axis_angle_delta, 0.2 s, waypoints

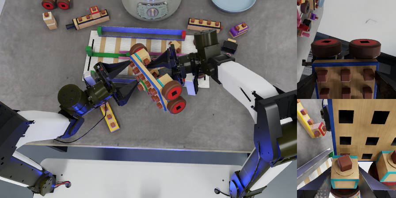R 335 -22 152, -10 96 -25, 24 27 93, 31. L 310 36 177, 56 -82 8, 25 26 93, 77. Camera -2 -28 795, 35 2 -94, 3 -100 -1

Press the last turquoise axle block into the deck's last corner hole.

right position: -0.2 0.3 0.0; rotation: 0.41 0.45 0.79 1.1; gripper: 0.0
left position: 0.0 0.0 0.0; rotation: -0.07 0.08 0.99 0.2; gripper: 3.6
